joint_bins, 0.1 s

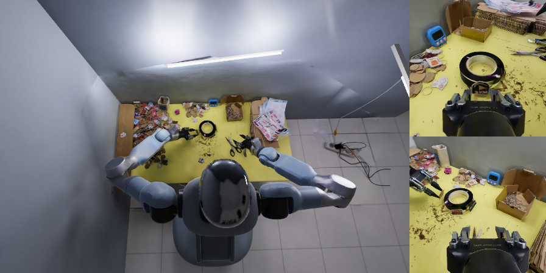R joints -46 20 -27 116 58 -15 12, 418 -171 127, 60 43 -67, 59 -81 1, 56. L joints 19 -42 46 -77 -44 6 27, 496 100 35, 31 -69 -65, -90 -44 4, 40. Camera -22 53 1408, 33 -1 -94, -2 -100 0

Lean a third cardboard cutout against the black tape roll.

128 128 128 128 128 128 128 138 128 128 128 128 128 128 128 71
